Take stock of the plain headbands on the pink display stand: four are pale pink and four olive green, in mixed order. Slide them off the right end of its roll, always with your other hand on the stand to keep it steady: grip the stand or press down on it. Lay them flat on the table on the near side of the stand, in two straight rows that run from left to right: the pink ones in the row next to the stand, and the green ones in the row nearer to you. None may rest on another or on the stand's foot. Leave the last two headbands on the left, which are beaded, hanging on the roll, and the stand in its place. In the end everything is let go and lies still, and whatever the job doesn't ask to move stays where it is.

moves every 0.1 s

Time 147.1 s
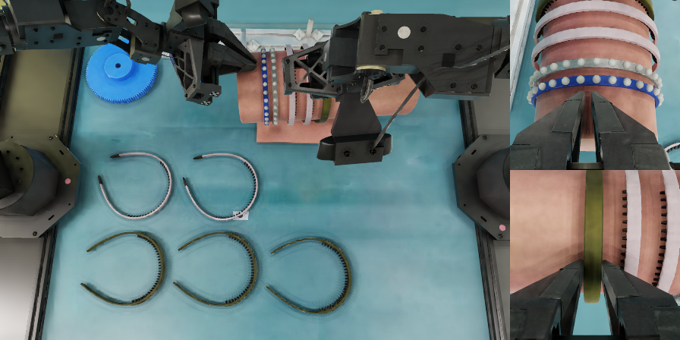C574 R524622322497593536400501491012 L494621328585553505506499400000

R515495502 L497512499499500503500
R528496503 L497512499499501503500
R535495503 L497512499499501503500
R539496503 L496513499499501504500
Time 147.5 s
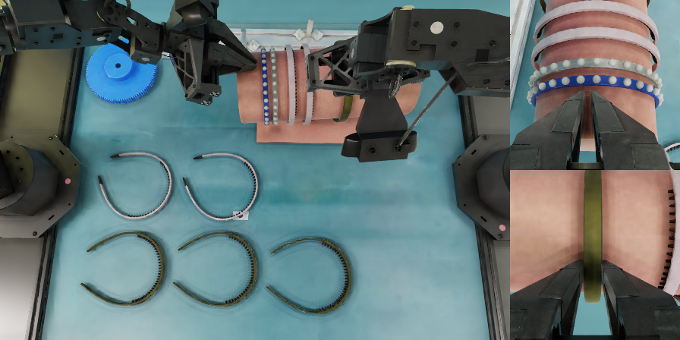C574 R532622323499593536400502493011 L494621328585553505506499400000

R539496503 L497512498499501503500
R539496503 L496512499499501503500
R539497502 L497513499499501503500
R539497502 L497512499499501503500
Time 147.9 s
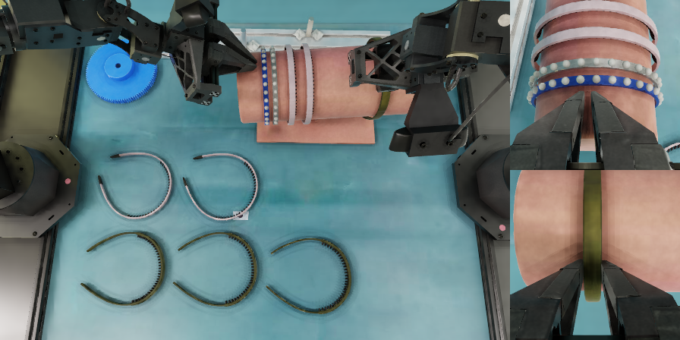C574 R547621324500593536400502493011 L494621328585553505506499400000

R538497501 L497512499499500503500
R538498502 L497512499499500503500
R538498502 L496512499498500503500
R535498499 L496512499498501503500
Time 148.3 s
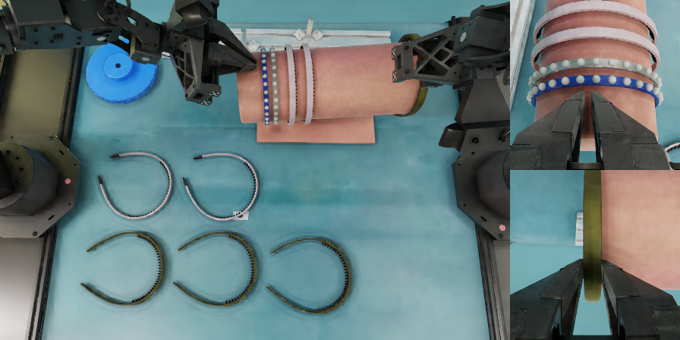C574 R563621326499593536400501493011 L494621328585553505506499400000

R533499496 L497512499499500503500
R524499487500499501490 L497512499499500503500
R517500481499499502490 L497512499499500503500
R506500471499499503490 L496513499499501504500
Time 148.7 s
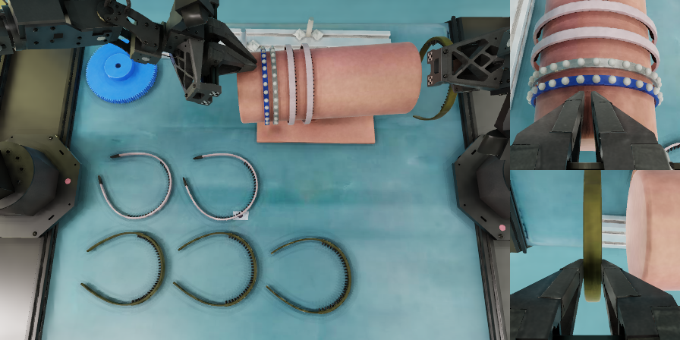C574 R572620323497593536400499494011 L494621328585553505506499400000

R498500463499499503490 L497512499499501503500
R493499458499498503490 L497512499499500503500
R494499458499498503490 L497512499499500503500
R494499459499498503490 L497512499499501503500
